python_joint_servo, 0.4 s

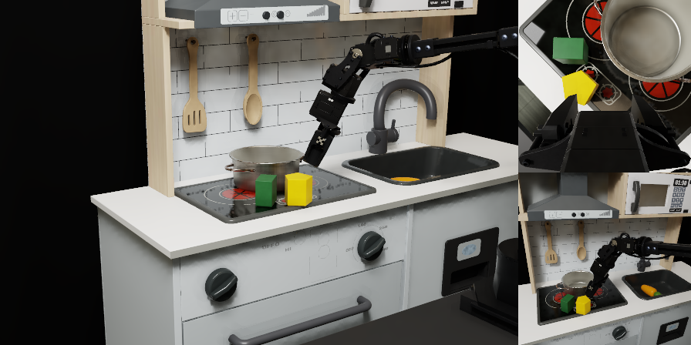R joints 21 -5 16 12 58 -27, 301 143 77, 28 30 -91, 69 -72 -2, 55. Camera -551 849 355, 79 -55 -27, -58 -82 0
arm.servo_j([0.361, -0.089, 0.275, 0.217, 1.007, -0.478])
arm.gripper.move(0.055)

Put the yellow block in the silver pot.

arm.servo_j([0.438, -0.065, 0.255, 0.188, 0.988, -0.429])
arm.gripper.move(0.056)
